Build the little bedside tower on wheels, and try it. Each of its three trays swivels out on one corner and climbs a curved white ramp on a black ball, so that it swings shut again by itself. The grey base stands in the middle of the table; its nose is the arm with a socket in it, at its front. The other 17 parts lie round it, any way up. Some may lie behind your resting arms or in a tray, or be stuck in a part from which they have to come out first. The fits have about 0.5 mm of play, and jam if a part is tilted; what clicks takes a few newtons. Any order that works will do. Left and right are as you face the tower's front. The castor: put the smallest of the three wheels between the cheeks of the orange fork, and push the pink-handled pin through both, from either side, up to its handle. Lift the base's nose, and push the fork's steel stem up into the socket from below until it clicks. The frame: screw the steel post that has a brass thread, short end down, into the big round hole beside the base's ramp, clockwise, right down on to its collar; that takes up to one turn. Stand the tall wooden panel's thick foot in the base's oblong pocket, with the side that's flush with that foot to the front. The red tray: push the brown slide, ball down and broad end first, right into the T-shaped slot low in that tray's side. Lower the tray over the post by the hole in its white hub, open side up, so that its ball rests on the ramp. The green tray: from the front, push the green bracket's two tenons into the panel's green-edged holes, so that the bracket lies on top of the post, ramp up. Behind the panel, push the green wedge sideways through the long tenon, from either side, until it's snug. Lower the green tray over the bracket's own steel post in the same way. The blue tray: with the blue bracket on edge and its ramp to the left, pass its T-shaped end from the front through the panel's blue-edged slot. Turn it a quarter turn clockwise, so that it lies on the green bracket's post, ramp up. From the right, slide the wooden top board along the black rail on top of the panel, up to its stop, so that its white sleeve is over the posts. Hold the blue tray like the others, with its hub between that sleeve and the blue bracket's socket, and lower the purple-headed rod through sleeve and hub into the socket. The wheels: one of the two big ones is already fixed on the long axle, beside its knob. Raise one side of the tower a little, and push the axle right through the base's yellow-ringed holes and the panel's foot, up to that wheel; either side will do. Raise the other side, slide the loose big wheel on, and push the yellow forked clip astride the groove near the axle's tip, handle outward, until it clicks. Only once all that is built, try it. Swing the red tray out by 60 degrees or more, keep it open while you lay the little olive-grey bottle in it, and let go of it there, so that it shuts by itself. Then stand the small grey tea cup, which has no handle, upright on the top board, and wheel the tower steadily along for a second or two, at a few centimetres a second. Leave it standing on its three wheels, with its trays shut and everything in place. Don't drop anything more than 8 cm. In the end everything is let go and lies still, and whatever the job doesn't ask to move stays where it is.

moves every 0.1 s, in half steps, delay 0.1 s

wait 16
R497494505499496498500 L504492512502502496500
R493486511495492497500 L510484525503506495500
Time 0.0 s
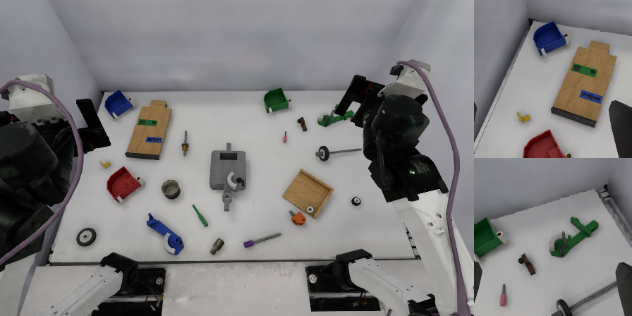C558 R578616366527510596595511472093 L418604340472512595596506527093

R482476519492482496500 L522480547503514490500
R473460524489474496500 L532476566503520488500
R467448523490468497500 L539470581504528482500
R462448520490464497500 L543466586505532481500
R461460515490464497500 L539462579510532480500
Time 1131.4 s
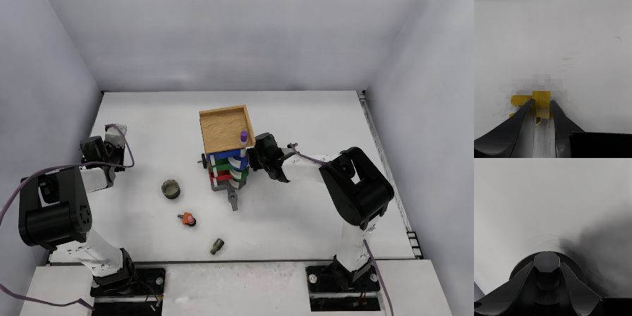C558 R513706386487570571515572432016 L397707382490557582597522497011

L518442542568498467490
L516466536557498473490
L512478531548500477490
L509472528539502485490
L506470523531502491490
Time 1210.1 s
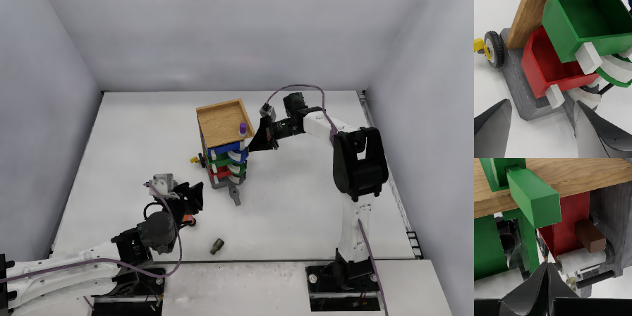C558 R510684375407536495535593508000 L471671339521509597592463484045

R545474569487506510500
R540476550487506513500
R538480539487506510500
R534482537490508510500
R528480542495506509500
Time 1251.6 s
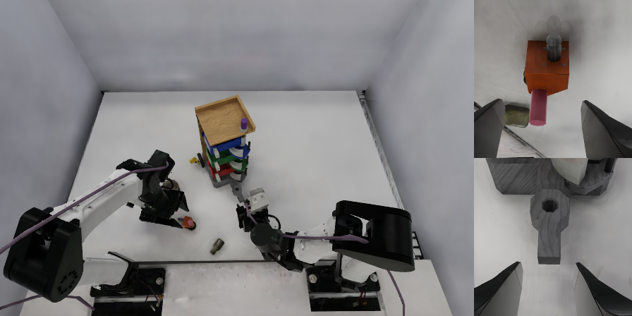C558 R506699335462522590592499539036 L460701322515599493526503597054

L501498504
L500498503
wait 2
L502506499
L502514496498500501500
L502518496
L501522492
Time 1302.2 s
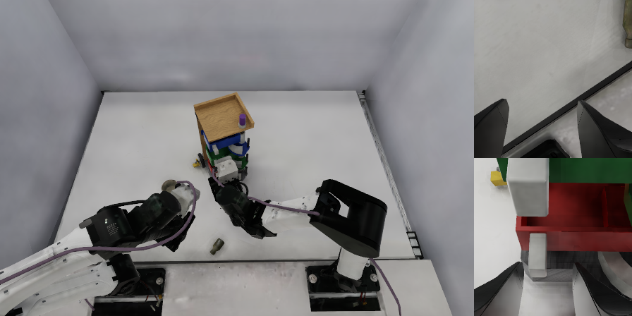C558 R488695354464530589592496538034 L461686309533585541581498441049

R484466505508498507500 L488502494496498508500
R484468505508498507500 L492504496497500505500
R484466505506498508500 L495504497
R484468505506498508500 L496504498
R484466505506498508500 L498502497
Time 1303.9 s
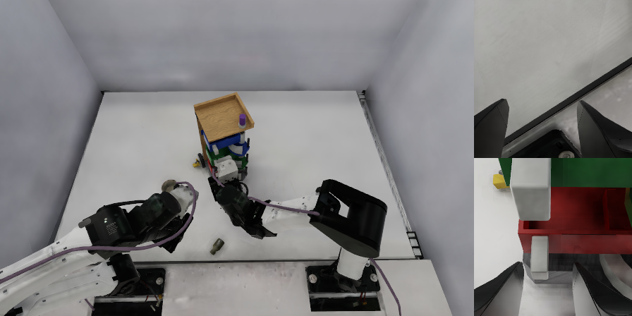C558 R487694354464529589592497539034 L459686308529587540581500442049

R475440507511498514500
R478448507510498513500
R481456505509498508500
R485462504506498508500
R487466503505498506500
R490472503504498505500
R490472503505498503500
R490472503505498503500
R490472503505500503500
R490472503505500503500
R490472503505500503500
R490472503505500503500
R490472503505500503500
R490472503504500505500
R492474503504500505500
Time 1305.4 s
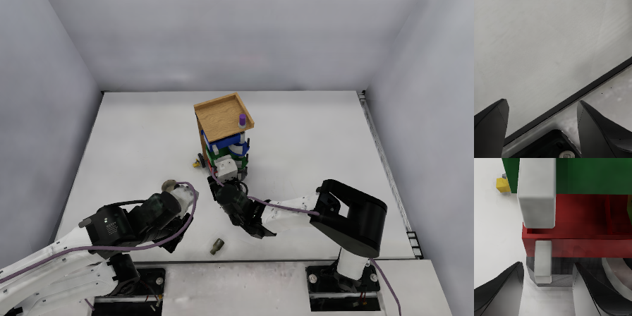C558 R487693354463528589592498539034 L459686308529587540581500441049

R497478502
R498482501
R498482501
R498482501
R498482501
R498482501
R498482501
R497482500
R497482500
R497482500
R498482501
R498484501504500502483
R498488501501500502483
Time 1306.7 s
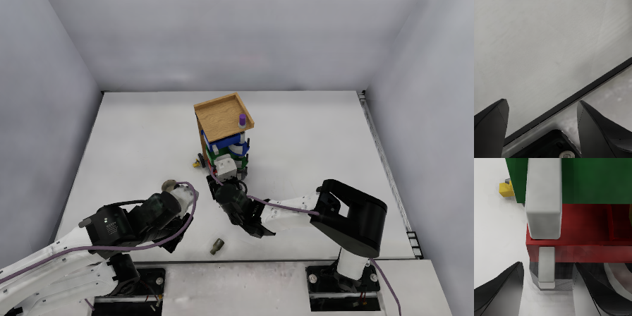C558 R486692355463528589592498539032 L459686308529587540581500441049

R498490501501500502471
R498492501501500502482
R498492501501500502491
R497492500501500502492
R498490501501500502492
R497492500501500502492
R498492501
R498490501
R498492501
R498490501
R497490500
R498492501
R498490501
R498490501
R497490500
R497492500
R498492501
R498490501
R498490501
R500492497501494502492
R503492495500488500492
R506492488502478499492
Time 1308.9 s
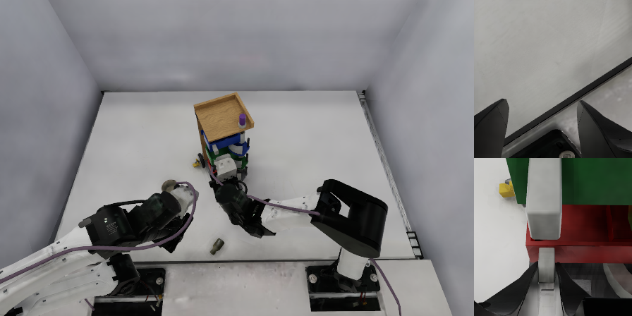C558 R486692355463528589592498539010 L459686308529587540581500441049

R508492481502472499492
R511492479503464500492
R513490477504462502492
R515490478504456502492
R517490476506454501492
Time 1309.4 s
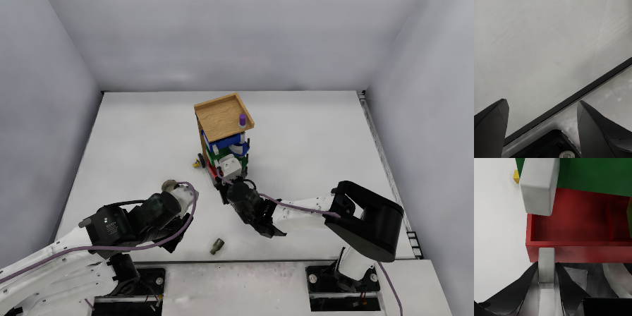C558 R488691351449530581584498554010 L459686308529587540581500441049

R518492478506454501492 L527508489
R518492478507456502492 L554518478
R516494482507462502492 L569522474
R516494482507462502492 L579522478505494496500
R518494484507462502492 L583516486508486491500
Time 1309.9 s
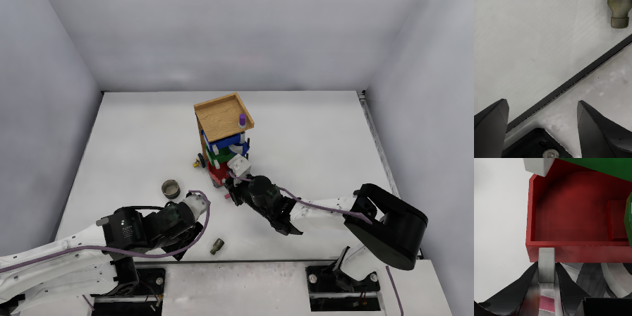C558 R492691348433530567570499571010 L464689303529589535577500437049

R518494484507464502492 L581510490510486490500
R521494481507460502492 L586514493510486487500
R522494480507456502492 L586522499510486487500
R527492479507450502492 L570536511509488488500
R529494479507448499492 L559542523509490488500
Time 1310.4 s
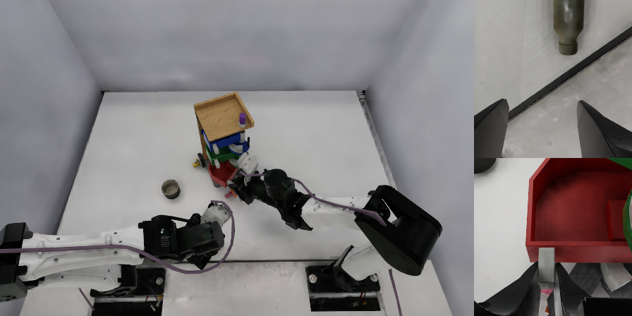C558 R496690347419530550552500585010 L478696299526590536579502439049

R531494478507448499492 L538526526509492488500
R532494480508446501492 L519518521508494491500
R532494482508448501492 L501514514506494495500
R530494486508448501492 L495514509507496499500
R525494490506452501492 L489514509506496501500
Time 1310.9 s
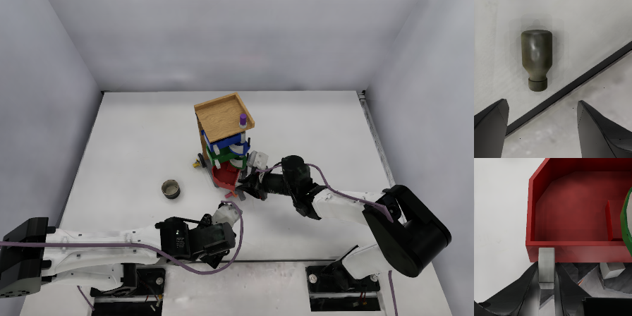C558 R502689344408529525526500597010 L485699300531588537580498440049

R525494493506454501492 L489512509506496501500
R522498495506458501492 L488514507505496503500
R520500497506460501492 L488512507505496503500
R518500496504464502492 L486512508505496503500
R518500496504466502492 L486512508505496503500
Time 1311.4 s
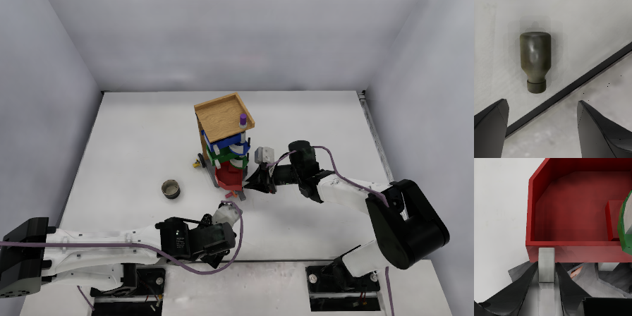C558 R507688345404529504504500600010 L486699300531587537580497440049

R516500498504470505492 L486512508505496503500
R515500496504470505492 L486512508505496503500
R513498497504474505492 L486512508505496503500
R512498499502474506492 L488510507504496502500
R508498497503480508492 L492506506
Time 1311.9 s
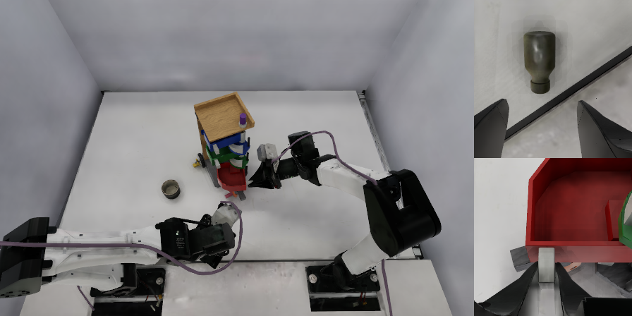C558 R510688345405531490489500599010 L485700301530587538580499440049

R505498496502486509492 L498502504
R502498493502490509492 L502498503
R501496494499492508492
R500496497499494508492
R499496498499494508492
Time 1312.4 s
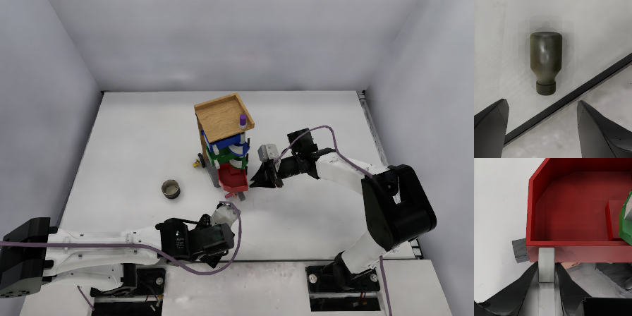C558 R511688345406531486484498599010 L484700301529587539580500441049

R499494498499494508492
R499494498499494508492
R499494498499494508492
R499494498499496508492
R499494498499496508492
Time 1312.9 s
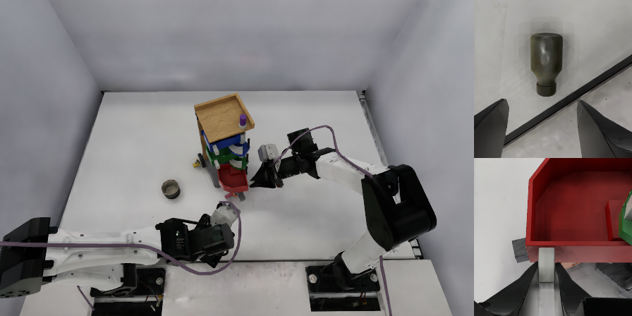C558 R511688345406531486484498599010 L484700301529587540581500441049

R499496498499496508492
R499496498499496508492
R499496498499496508492 L500510503498500501500
R499496498499496508492 L501520504
R499496498499496508492 L503526508
R499496498499496508492 L507530509
R497496500499496508492 L512530509
R497496500499496506492 L512530509498504504500
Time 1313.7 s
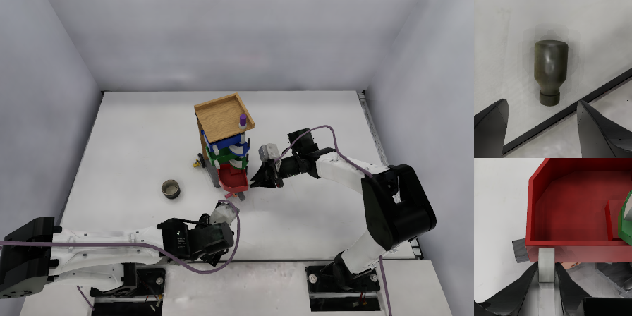C558 R511688345406530485484498599010 L484703303529587540582499443049

R498498497 L512528506498506504500
R498498497 L512528506498506504500
R498498497 L509530505498508501500
R498498497 L509530505498508501500
R498498497 L508524501498508501500
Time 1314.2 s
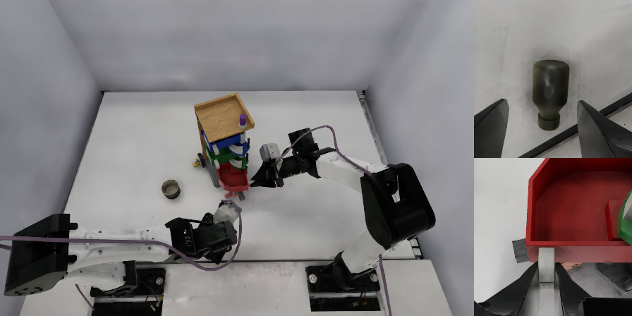C558 R511688345405528485484498599010 L486707305528587541583500444049

R498498497 L511520501497508502500
R498498497 L511520501497506502500
R498498497 L508522501497506502500
R498498497 L506518498497506502500
R498498497 L503514495497508502500
